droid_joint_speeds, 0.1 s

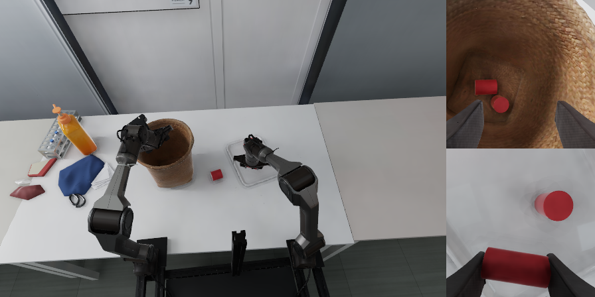R joints 31 111 -77 -9 52 46, 376 -144 62, 18 -7 -98, -24 -97 3, 51. L joints -10 87 -87 -3 63 -41, 387 236 273, 49 -8 -87, 42 -85 32, 61. Camera -192 -12 1057, 56 0 -83, -4 -100 -3

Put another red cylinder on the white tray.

[-0.23, -0.02, 0.18, 0.15, -0.16, -0.38, 0.90, 0.00, 0.00, 0.00, 0.00, 0.00, 0.00, 0.38]
